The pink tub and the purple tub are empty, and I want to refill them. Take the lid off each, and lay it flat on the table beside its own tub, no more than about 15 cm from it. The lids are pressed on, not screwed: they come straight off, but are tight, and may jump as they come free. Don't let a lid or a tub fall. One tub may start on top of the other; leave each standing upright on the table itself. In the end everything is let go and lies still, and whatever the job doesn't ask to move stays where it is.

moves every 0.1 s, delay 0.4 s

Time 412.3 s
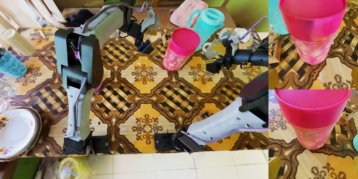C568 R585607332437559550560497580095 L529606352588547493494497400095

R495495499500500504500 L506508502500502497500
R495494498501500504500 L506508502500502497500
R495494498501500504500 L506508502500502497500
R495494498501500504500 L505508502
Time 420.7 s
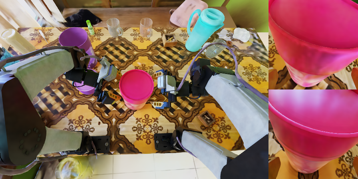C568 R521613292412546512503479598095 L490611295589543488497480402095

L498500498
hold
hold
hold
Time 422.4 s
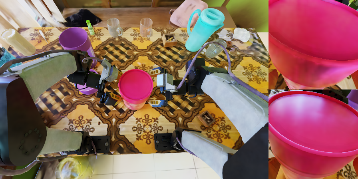C568 R516610293406534510502477597095 L493611294592537488496478403095

R482481487500494516500 L523475491493501481500
R482479488503493516500 L524474489490500481500
R482478491508492516500 L523475486485500482500
R482477494513492516500 L523475484480499482500
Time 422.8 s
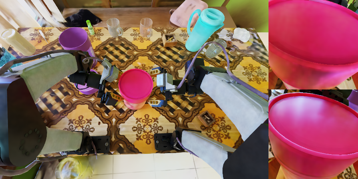C568 R516610293406533509502477597095 L494611294593536488496478403095

R482475496519491516500 L523474482474498483500
R482473497523490516500 L522474480468497484500
R483472496527490515500 L522473480464497484500
R483471496530490515500 L522472481461496485500
R484471495531490515500 L522472481460496485500
R484471494531490515500 L522472482460496486500
R484474494525490516500 L523473484465496486500
R483476492520490516500 L523475484469497486500
R485482492512492514500 L520480487479498487500
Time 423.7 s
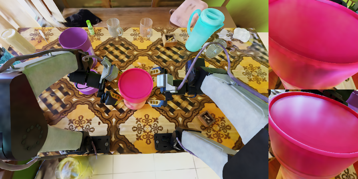C568 R516609293406532511501471596095 L493611294593535486496473404095

R488487491505494511500 L518483491486498489500
R492496492499497507500 L512490494493499492500
R496502492494499504500 L507495496498500495500
R496503493494499503500 L507496497499500496500
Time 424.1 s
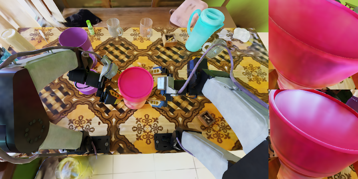C568 R516609293406532514501464593095 L493610294593533485497466406095

R501506494494501499500 L502498497499501499500
R504508495495502496500 L498501497499501502500
R507510495494503494500 L495503497499502505500
R508511496495503492500 L494504497499502506500
R510510497494503491500 L492504499503502507500
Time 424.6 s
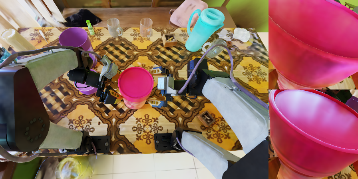C568 R516609293406531514502464593095 L493610294593533484496466406095

R511509498494503490500 L491504500505502507500
R512507499493502489500 L491503500508502507500
R509507500492501491500 L494501500510502506500
R506507500491501493500 L496500499511501504500
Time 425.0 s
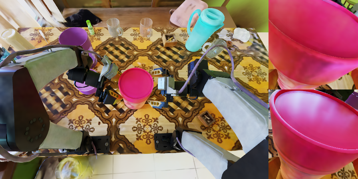C568 R517610292407534514503469595095 L492610293591537483496466406095

R504508499493501494500 L498499500510501502500
R504508498495500495500 L499500499507500501500
R503507499496500496500 L500502498504500500500
R503506499497500496500 L500502497
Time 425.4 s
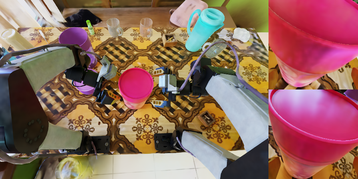C568 R520610293409540514503474596095 L490611294589543483497470405095

R503506499498500496500 L500501497
R502504499499500497500 L500501497
R502503500
hold
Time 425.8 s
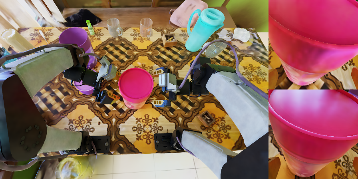C568 R520610293410542512503477597095 L489611294588544485497475403095

hold
hold
hold
hold
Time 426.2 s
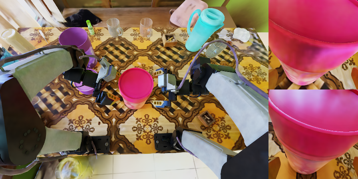C568 R521612292411545511502479598095 L489611293588545486497477403095

R499493499493504499500 L499494502505500504500
R499487497486508498500 L498489504510500508500
R496480497481511497500 L500482505515499510500
R494477497478513496500 L503478507517498511500
R487483498482510498500 L510483507513498508500
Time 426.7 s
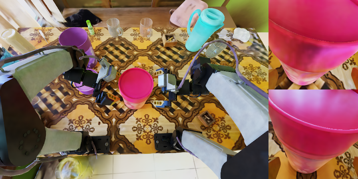C568 R521612293412545511502480598095 L489611293588545487497478403095

R484490499488507499500 L515488507508498505500
R485496499493503501500 L515493507503499501500
R487497500498501502500 L514496504500500499500
R490497500500500503500 L511496502499500497500
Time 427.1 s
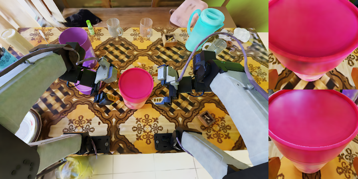C568 R520606293414550513511493599095 L489606293584553495498494400095

R491495500502499504500 L511495498498502496500
R492494498501498505500 L510492496497502496500
R492492497501498505500 L510490494496502495500
R493481496500498505500 L509479494496502496500
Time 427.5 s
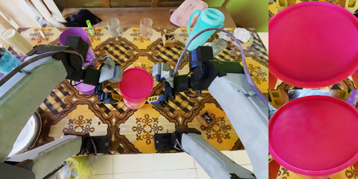C568 R516604291415551510513502599095 L493603294583555499499500400095

R493470496499498505500 L509468493495502496500
R493458497501498504500 L508456495497502496500
R494453498501499504500 L508451496498501497500
R495461501502499504500 L509459500498502497500
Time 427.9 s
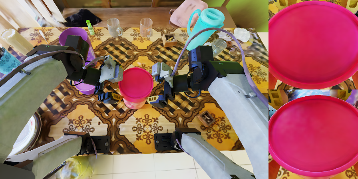C568 R516604291415552510514503599095 L493603294583556499499500400095

R497470504502499504500 L511468504498502497500
R502483516501500504500 L517481516497504498500
R507490527501501504500 L523489528496505499500
R506494525501501504500 L522493525496505499500
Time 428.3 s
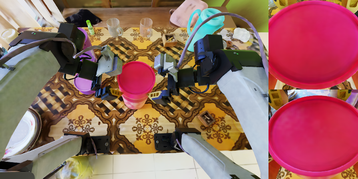C568 R516593292415552511514501599095 L493592295583556500499501400095

R507493528503501504500 L523493527497505499500
R507491531504501504500 L525492529498505499500
R509491537504502504500 L527492534498506499500
R510493539504502505500 L528494535497507499500
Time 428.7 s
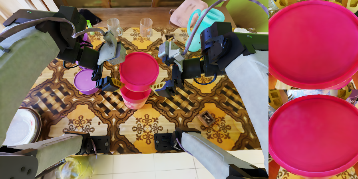C568 R518588298416552513517503599095 L496588301582557497497500400095

R510493539504502505500 L529495534496507499500
R508492535504502504500 L528495529496507499500
R507491535505501504500 L527495528497506499500
R506491535506501504500 L528495528498506499500
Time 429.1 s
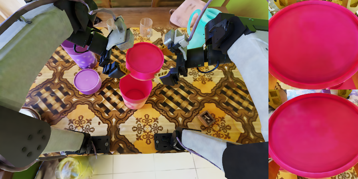C568 R523588308416552516521504598095 L500587312580559494493500400095

R503492527505500504500 L524496520498506499500
R500500522506500504500 L523504516499505498500
R498506519507499504500 L522511513500504497500
R496519516507499504500 L520524511501504496500
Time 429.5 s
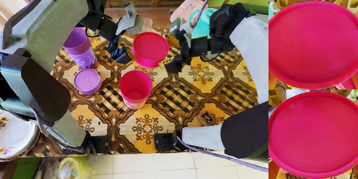C568 R529588319417552520525504597095 L506586325579561491488500401095

R496532514507498504500 L520536509502504496500
R494535510507498504500 L518540505501504496500
R493536509507498504500 L517541504501503496500
R493535509509498503500 L517538504503503496500
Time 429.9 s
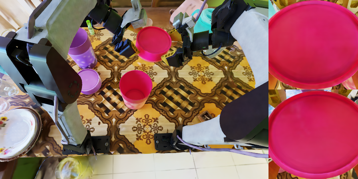C568 R531589325418552522527502596095 L509587331578562490486501401095

R493537509508498504500 L517540502503503496500
R492539506508498504500 L516540499503503496500
R491540504507498504500 L515540498503503496500
R491540502508498504500 L514540496503503496500
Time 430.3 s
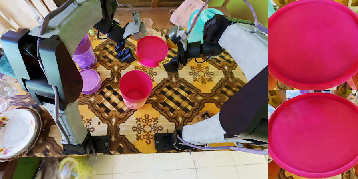C568 R532602327418552523528502596095 L509601333578562489486500401095

R490539502507497504500 L513540495502503496500
R489539501507497504500 L512541494502503496500
R489537500507498504500 L511542493501503496500
R489536499506498504500 L511544492499503497500
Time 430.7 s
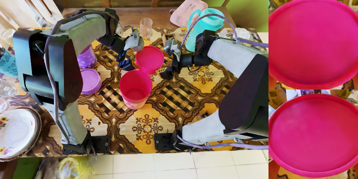C568 R532616326418552523528501596095 L509616332578562489486501401095

R489534499505498504500 L511545492497503497500
R490527500504497503500 L509537494497503498500
R492520499503498503500 L507529494497502499500
R499510496503498501500 L498520495497502501500
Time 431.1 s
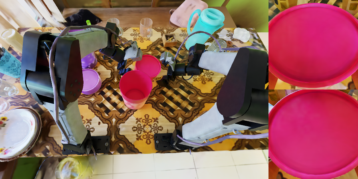C568 R531629324418552523528502596095 L509626330578562490486502401095

R505506491501498500500 L488516495497502502500
R515492486499498499500 L478501494495503504500
R523480482496498499500 L471488493493504506500
R525459484496498496500 L471464499495505507500
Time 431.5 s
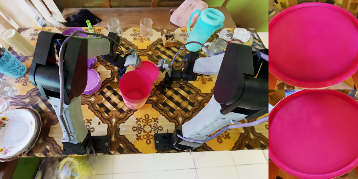C568 R531641323418552522528504596095 L508638329578562488485500401095

R521442485497497494500 L475446502496507508500
R515435489501497493500 L484440506500507508500
R513437493502498493500 L489440508502507507500
R506463491500498496500 L493463501500505505500
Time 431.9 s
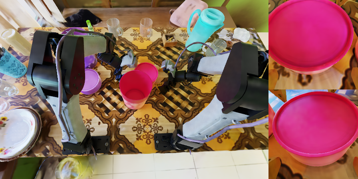C568 R536639321418554521529506596095 L502636328575564485483497401095

R502484490497499498500 L494484495497503504500
R497498489496499500500 L495502490494501503500
R497500492 L497504493495500503500
R498500495 L498504497497500502500
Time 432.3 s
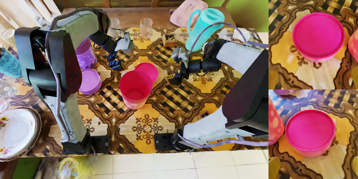C568 R543619322423559524528499596095 L498617335571569486478503403095

R498500496 L499504498497500501500
R498499497 L500503499
R498500497 L500503500
R499500497 L500503501
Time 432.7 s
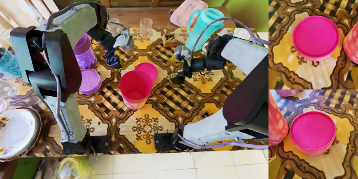C568 R544617320423560522528501596095 L497614333569570484476501403095

R499500498 L500503502
L500502502
L500501502
L500499502
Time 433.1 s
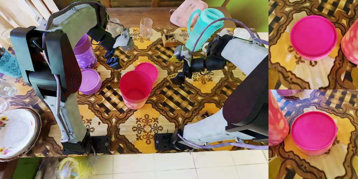C568 R544616320423560522528501596095 L496614332569570482476499403095

L500498502
L500499501
hold
hold
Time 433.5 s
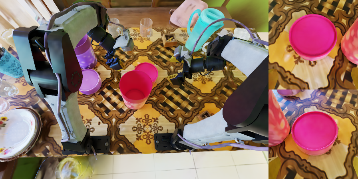C568 R543616319423560521528501596095 L496615332569570481476498403095

hold
hold
hold
hold
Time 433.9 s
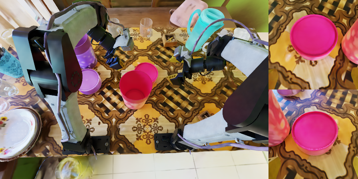C568 R543616319423560521528501596095 L496615333569570482476498403095

hold
hold
hold
hold
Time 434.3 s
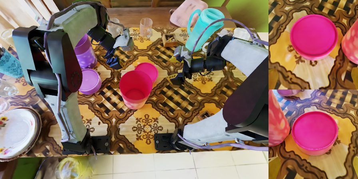C568 R543616319423560521528501596095 L496615333569570482476498403095

hold
hold
hold
hold
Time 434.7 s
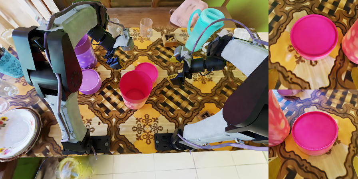C568 R543616319423560521528501596095 L496615333569570482476498403095

done
